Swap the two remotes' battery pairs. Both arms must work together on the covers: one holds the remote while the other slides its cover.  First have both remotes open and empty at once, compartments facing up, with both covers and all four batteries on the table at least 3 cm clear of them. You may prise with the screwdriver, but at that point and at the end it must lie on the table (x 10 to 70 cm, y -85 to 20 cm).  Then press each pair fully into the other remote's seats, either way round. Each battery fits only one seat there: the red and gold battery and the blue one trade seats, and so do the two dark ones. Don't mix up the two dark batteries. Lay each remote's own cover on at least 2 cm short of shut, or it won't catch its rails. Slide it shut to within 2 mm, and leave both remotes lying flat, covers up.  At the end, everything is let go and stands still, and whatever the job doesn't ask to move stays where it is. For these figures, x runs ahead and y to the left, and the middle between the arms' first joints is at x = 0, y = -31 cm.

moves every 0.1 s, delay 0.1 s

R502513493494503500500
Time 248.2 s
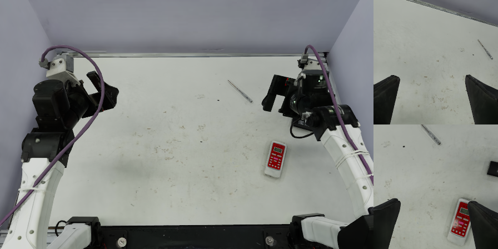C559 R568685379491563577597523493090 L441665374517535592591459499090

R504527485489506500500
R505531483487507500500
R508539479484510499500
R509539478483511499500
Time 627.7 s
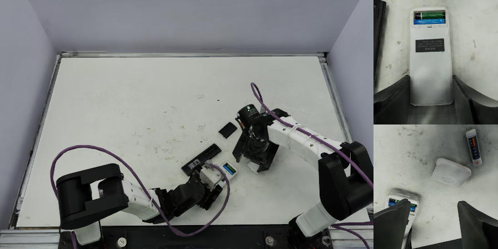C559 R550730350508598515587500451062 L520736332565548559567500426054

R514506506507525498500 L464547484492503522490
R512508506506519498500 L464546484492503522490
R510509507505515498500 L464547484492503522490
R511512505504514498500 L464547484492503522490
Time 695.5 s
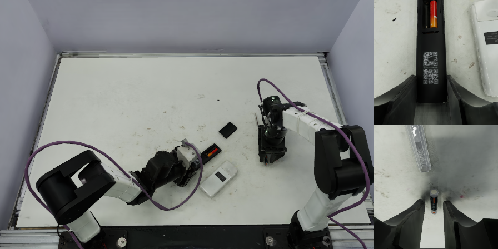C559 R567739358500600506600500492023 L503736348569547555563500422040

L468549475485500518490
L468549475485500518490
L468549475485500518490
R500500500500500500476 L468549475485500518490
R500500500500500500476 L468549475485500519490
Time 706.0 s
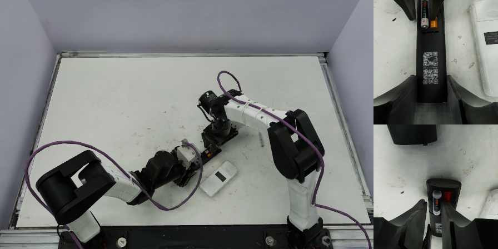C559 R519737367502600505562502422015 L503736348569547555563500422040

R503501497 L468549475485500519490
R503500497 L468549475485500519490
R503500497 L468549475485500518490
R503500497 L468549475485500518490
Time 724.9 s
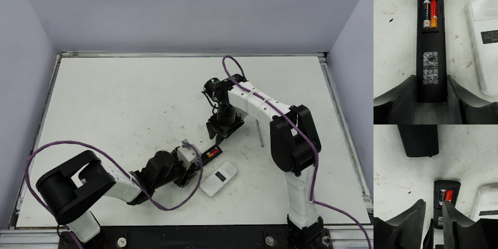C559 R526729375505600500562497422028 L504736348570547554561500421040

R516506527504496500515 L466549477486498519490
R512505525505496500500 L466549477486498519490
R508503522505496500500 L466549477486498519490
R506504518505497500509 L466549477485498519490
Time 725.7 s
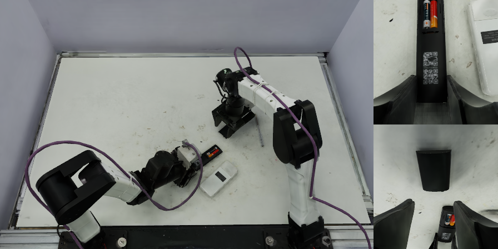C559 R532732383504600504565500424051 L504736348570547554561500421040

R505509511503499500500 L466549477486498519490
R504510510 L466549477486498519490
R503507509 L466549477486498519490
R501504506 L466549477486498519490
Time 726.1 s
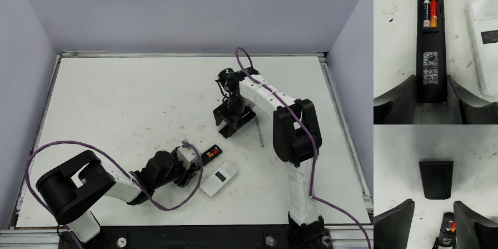C559 R533734385504600504566501425051 L504736348570547554561500421040

R501503505 L466549477485498519490
R501502504 L466549477485498519490
R500502504 L466549477486498519490
R501502504 L466549477486498519490
R501502503 L466549477485498519490
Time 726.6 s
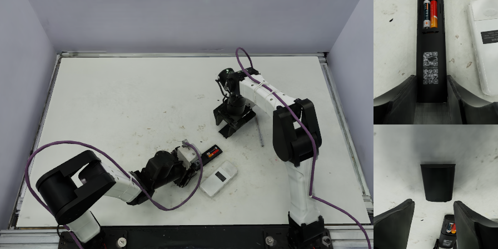C559 R533735386504600505566502425051 L504736348570547554561500421040

R501502502 L466549477485498519490
R501502500 L466549477486498519490
R501502499 L466549477486498519490
R501502498 L466549477486498519490
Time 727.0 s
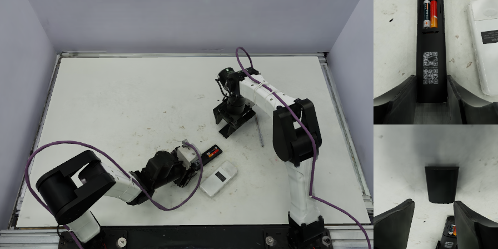C559 R533735387504600507566503425051 L504736348570547554561500421040

R501502498 L466549477485498519490
R501502497 L466549477486498519490
R501502498 L466549477486498519490
R501501498 L466549477485498519490
L466549477486498519490
L466549477486498519490
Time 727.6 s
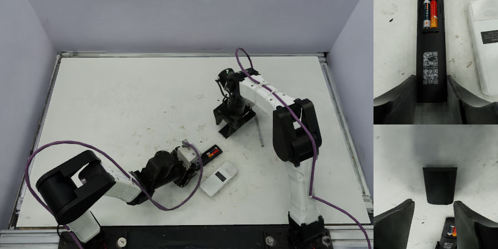C559 R533735387504600507566502425051 L504736348570547554561500421040

R502501500500498500500 L466549477486498519490
R504502499500496500500 L466549477485498519490
R503502499500496500500 L466549477485498519490
L466549477486498519490
R499498501 L466549477486498519490
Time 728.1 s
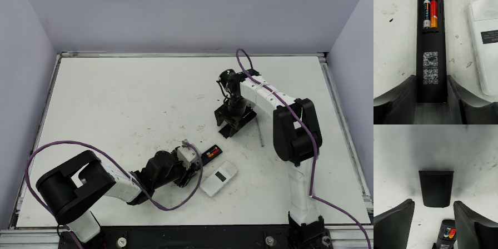C559 R534736386505600506568501427051 L504736348570547554561500421040

R499498501 L466549477486498519490
R499498501 L466549477486498519490
R499498501 L466549477485498519490
R499497501 L466549477486498519490
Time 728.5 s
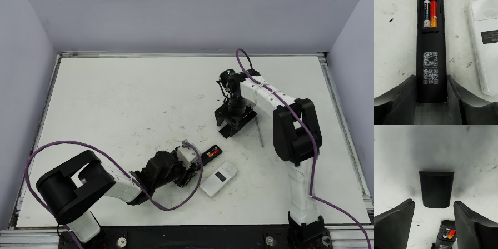C559 R534736386504600506569501428051 L504736348570547554561500421040

R499497500 L466549477486498519490
R499497500 L466549477486498519490
R499497501 L466549477485498519490
R499497501 L466549477486498519490
R499497500 L466549477486498519490
R499498500 L466549477486498519490
R499498500 L466549477486498519490
R499498500 L466549477486498519490
R499498501 L466549477485498519490
R499498501 L466549477486498519490
R499498500 L466549477486498519490
R499498500 L466549477486498519490
R499498501 L466549477486498519490
R499498500 L466549477485498519490
R499498501 L466549477485498519490
R499498500 L466549477486498519490
R499498501 L466549477486498519490
R499498500 L466549477486498519490
R500501500499500500500 L466549477485498519490
R500504499 L466549477485498519490
R500507499498500499500 L466549477486498519490
R500510499 L466549477486498519490
R500510498497500499500 L466549477486498519490
R500510498 L466549477486498519490
R500510498497500499500 L466549477486498519490
R500510499 L466549477486498519490
R500510499 L466549477485498519490
R500510499 L466549477486498519490
R500510499 L466549477486498519490
R500508499 L466549477486498519490
R500505500 L466549477486498519490
L466549477485498519490
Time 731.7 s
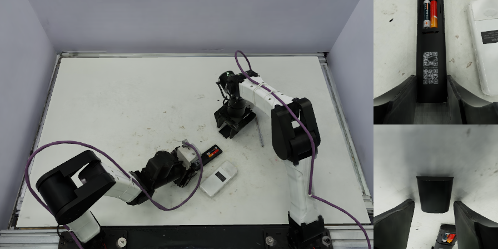C559 R534739386505600504569499428051 L504736348570547554561500421040

L466549477486498519490
L466549477486498519490
L466549477486498519490
L466549477486498519490
R500500499500500500476 L466549477486498519490
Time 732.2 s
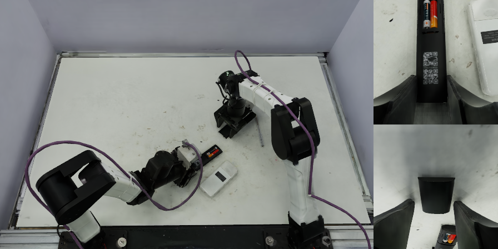C559 R534739386505600504569500428051 L504736348570547554561500421040

R500500499500500500476 L466549477486498519490
R500500499500500500483 L466549477486498519490
R500500499500500500490 L466549477486498519490
R500500499500500500490 L466549477485498519490
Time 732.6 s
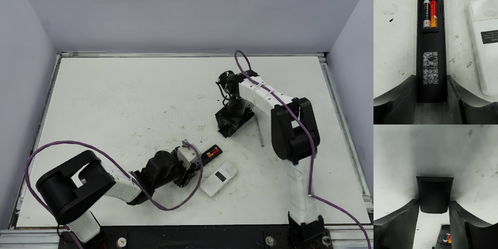C559 R534739386505600504569500428038 L504736348570547554561500421040

R500500499500500500490 L466549477485498519490
L466549477486498519490
L466549477486498519490
L466549477485498519490
L466549477485498519490
L466549477486498519490
L466549477486498519490
L466549477485498519490
L466549477486498519490
R500490499 L466549477486498519490
R500480499 L466549477486498519490
R500470499 L466549477486498519490
R500461502 L466549477485498519490
R492467490501502500490 L466549477485498519490
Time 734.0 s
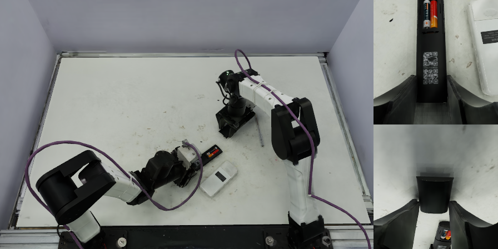C559 R535736386506600503569498428038 L504736348570547554561500421040

R486477475500504500490 L466549477486498519490
R485485469499505499490 L466549477486498519490
R482490465499506499490 L466549477486498519490
R483492472501506499490 L466549477486498519490
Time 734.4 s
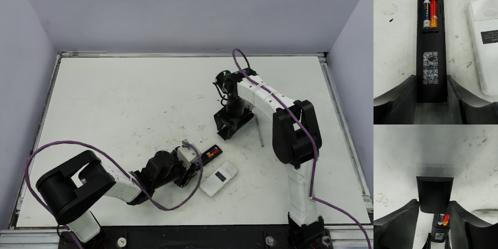C559 R531733378507600500568495427038 L504736348570547554561500421040

R486494476501507499490 L466549477486498519490
R487493483502507500490 L466549477486498519490
R489491490503506501490 L466549477486498519490
R492494493503505501490 L466549477486498519490
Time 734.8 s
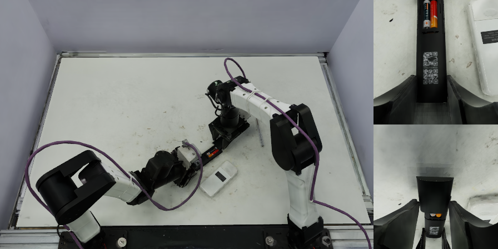C559 R527734370509600497565492424038 L504736348570547554561500421040

R494496495503504501490 L466549477486498519490
R494497496503503501490 L466549477486498519490
R493498496503503501490 L466549477486498519490
R493497497504502501490 L466549477486498519490
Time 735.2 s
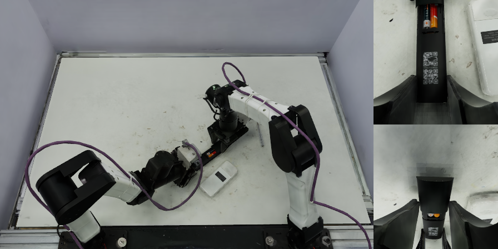C559 R527735368510599496563491423038 L504736348570547554561500421040

R493497497504502501490 L466549477486498519490
R494495499504502501490 L466549477486498519490
R496493500503502501490 L466549477486498519490
R497492500503502501490 L466549477486498519490
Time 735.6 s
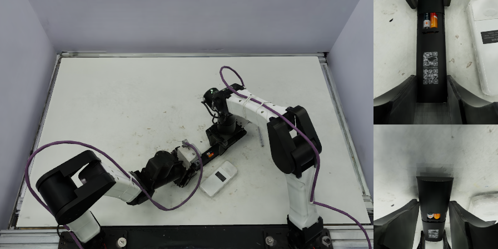C559 R525737367510599497562492422038 L504736348570547554561500421040

R498492501503501501490 L466549477486498519490
R498492501 L466549477486498519490
R498491501 L466549477485498519490
R498492501 L466549477486498519490
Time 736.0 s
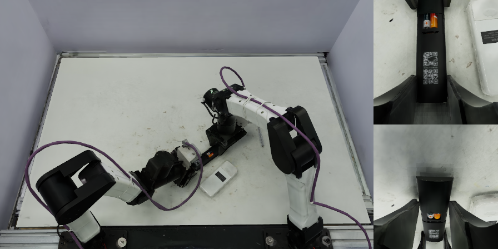C559 R525736367509600498562493422038 L504736348570547554561500421040

R499494501 L466549477486498519490
R500498500 L466549477486498519490
L466549477486498519490
R501502500 L466549477486498519490
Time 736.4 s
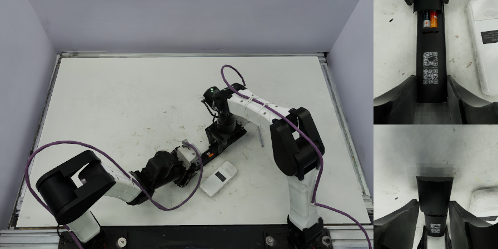C559 R525734367508600500561495421038 L504736348570547554561500421040

R501502500 L466549477485498519490
L466549477485498519490
L466549477486498519490
L466549477486498519490
R501504500499500499490 L466549477485498519490
R501507499498500498490 L466549477486498519490
R502510499497500498490 L466549477486498519490
R502510498497500498490 L466549477486498519490
R502510498497500498490 L466549477486498519490
R502510499497500498490 L466549477486498519490
R502510499497500498490 L466549477486498519490
R502510499497500498490 L466549477486498519490
R502508499498500498490 L466549477485498519490
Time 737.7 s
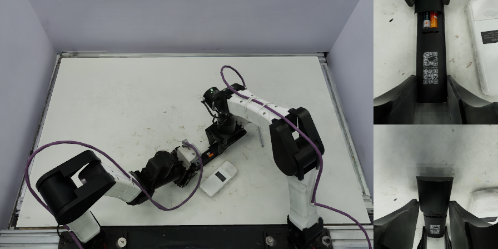C559 R525735367509600499561494421038 L504736348570547554561500421040

R501504500 L466549477486498519490
L466549477486498519490
L466549477486498519490
L466549477486498519490
L466549477486498519490
R499500499 L466549477486498519490
R497500497500499499490 L466549477486498519490
R495500496500498499490 L466549477486498519490
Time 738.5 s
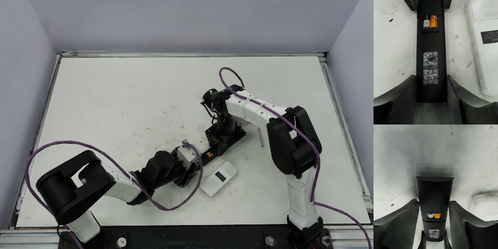C559 R525737367510600498561492421038 L504736348570547554561500421040

R494500495 L466549477486498519490
R492500494499498500490 L466549477486498519490
R492500494499497501490 L466549477486498519490
R492500494 L466549477486498519490
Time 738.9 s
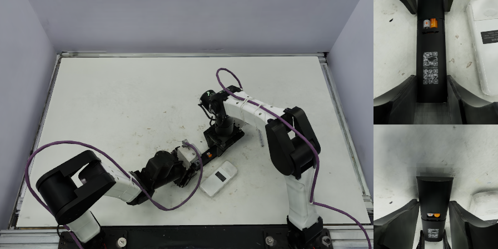C559 R524737366511599498563492423038 L504736348570547554561500421040

R492500493499500501490 L466549477486498519490
R491500493 L466549477486498519490
R491500492 L466549477486498519490
R485499488497501503490 L466549477486498519490
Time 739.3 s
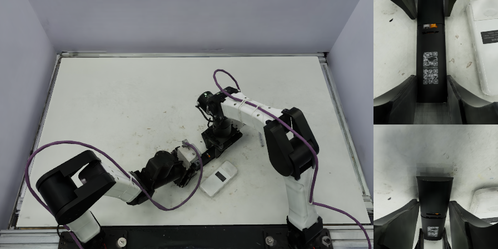C559 R522737364511599498564492423038 L504736348570547554561500421040

R479498483495500506490 L466549477486498519490
R474497479493499509490 L466549477485498519490
R471497476491499511490 L466549477486498519490
R469496474490498513490 L466549477486498519490
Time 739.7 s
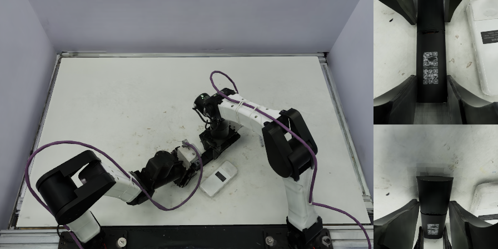C559 R521737363512599499563492423038 L504736348570547554561500421040

R466495471489498514490 L466549477486498519490
R463494469488498516490 L466549477486498519490
R461494467487497516490 L466549477486498519490
R459493465486497517490 L466549477486498519490
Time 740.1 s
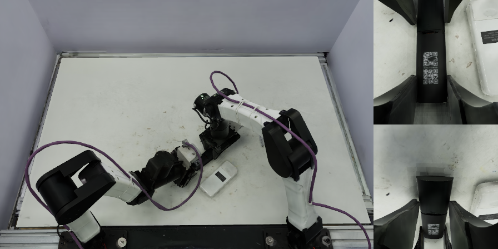C559 R520737363512599499563491423038 L504736348570547554561500421040

R458492464486497518490 L466549477486498519490
R459492465485497519490 L466549477485498519490
R458491463485496519490 L466549477485498519490
R458491463485496519490 L466549477485498519490
R458491463485496519490 L466549477486498519490
R458491463485496519490 L466549477486498519490
R458491463485496519490 L466549477485498519490
R458491463485496519490 L466549477485498519490
R458491463485496519490 L466549477486498519490
R458491463485496519490 L466549477486498519490
R458491463485496519490 L466549477486498519490
R469493473489497514490 L466549477486498519490
R480496483493499510490 L466549477485498519490
R491498492496499505490 L466549477485498519490
R502500501500500500490 L466549477486498519490
L466549477486498519490
L466549477486498519490
R500500500500500501516 L473537483489498514490
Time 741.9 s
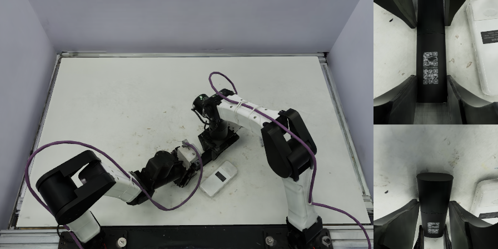C559 R519737362511599498563491423038 L504736348570547554561500421040

R500500500500500501516 L481525489493498510490
R500500500500500501513 L482524490493498509490
L488514495496498505490
L496502501500498501490
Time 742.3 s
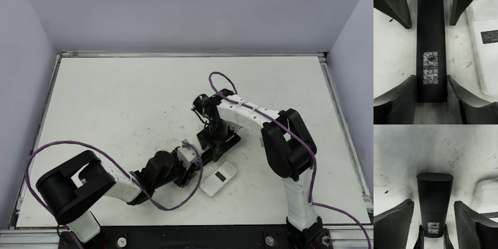C559 R519737362511599498563491423053 L504736348570547554561500421040

L496502502
L496502502
L496502501
R501485498 L496502501500498501523
R503470498 L496502501500498501523
R504456497 L496502501500498501521
R511446496 L498502500
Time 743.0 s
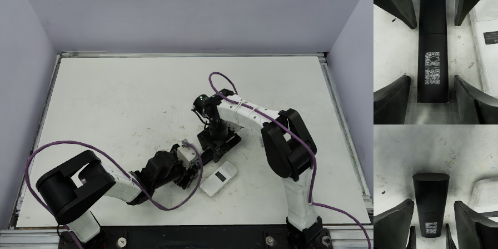C559 R520735361513599496563489423053 L503736348569547555563500422062

R519441495502500503500 L498502499
R528442491 L498502499
R537440489 L490482494
R542440485 L482462488
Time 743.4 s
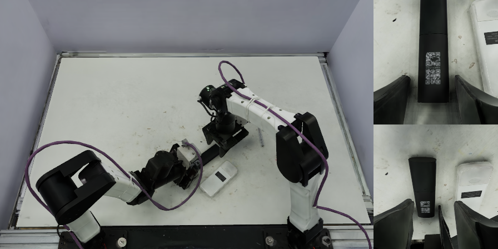C559 R526721361511599499562492422053 L503736348568548555563501422062

R532454486 L474452487
R519469489 L471451489
R507483493 L469472490496501503500
R502490497 L476495488494502507500
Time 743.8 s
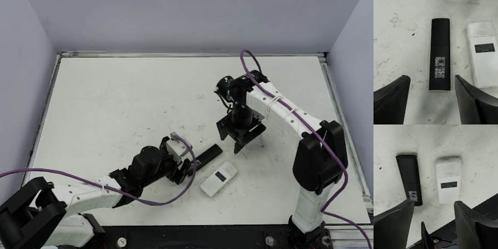C559 R534712358511599498562491422053 L495717347568541560566501425062

R501490499 L482497488494504506500
R500490500 L488491489496505503500
R500491501 L490483493498505501500
R500493501 L494477495500504499500
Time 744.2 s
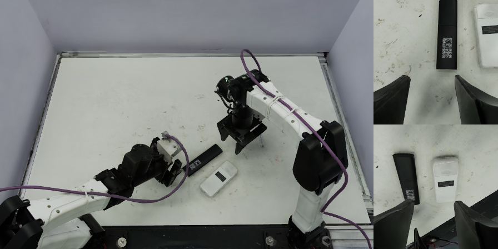C559 R534710358511599497563491423053 L488718344565549558566501425062

R500496500 L498477496501505498500
R500497500 L499479497501505498500
R500497500 L499481498501504498500
R500497501 L500480499501504498500
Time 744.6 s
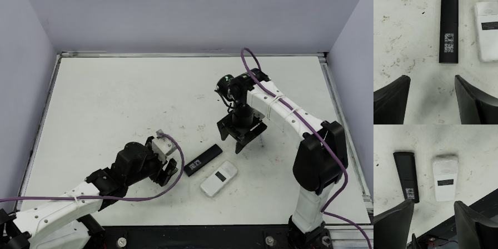C559 R534710357511599497563491423053 L485715344565550557566500425062

R500498501 L502478499502504498500
L502478499502504497500
L503480499502504497500
L504483500502504497500
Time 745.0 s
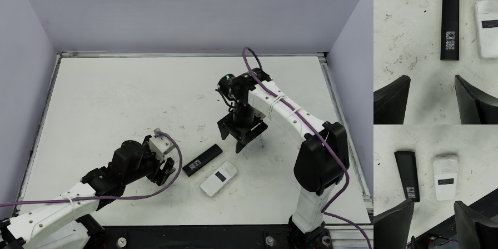C559 R534709357510599498563492423053 L484713343565551557566500425062

L506484500502504497500
L507484501502504497500
L507483501503504497500
L507483501503504496500
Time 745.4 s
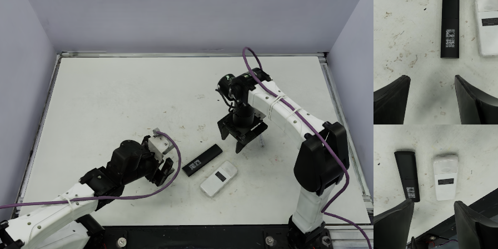C559 R534709357510599498563492423053 L484713343565551556565500424062

L507485501503503497500
L504491501502502498500
L503495500
hold
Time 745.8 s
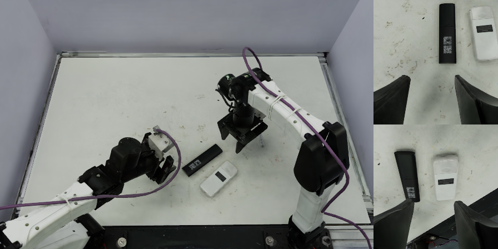C559 R534709357510599498563492423053 L485710343568548556563500423062

hold
hold
hold
hold
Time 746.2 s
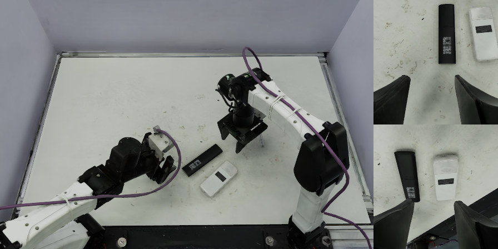C559 R534709357510599498563492423053 L485710343568548556563500423062

hold
hold
hold
hold
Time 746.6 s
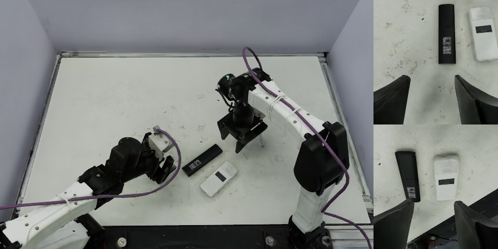C559 R534709358510600498563492423053 L485709343568548556563500423062

hold
hold
hold
hold
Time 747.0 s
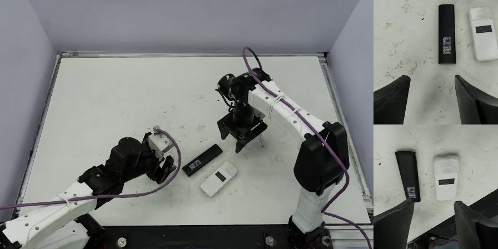C559 R534709358510600498563492423053 L485709343568548556563500423062

done
